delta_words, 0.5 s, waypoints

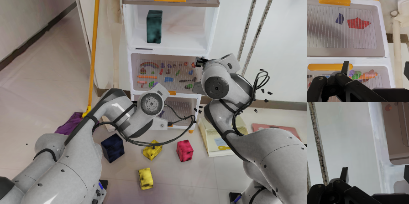R 263 467 796, 22 28 93, -96 -12 26, 89. L -28 648 711, -7 67 74, -100 -5 -5, 89. Camera 1002, 0 66 75, 100 -1 0

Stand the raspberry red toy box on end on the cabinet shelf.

R right 193 down 83 near 49 tipnear 30 ccw 7 tipleft 4 open 1 L right 158 down 118 near 92 tipaway 11 ccw 7
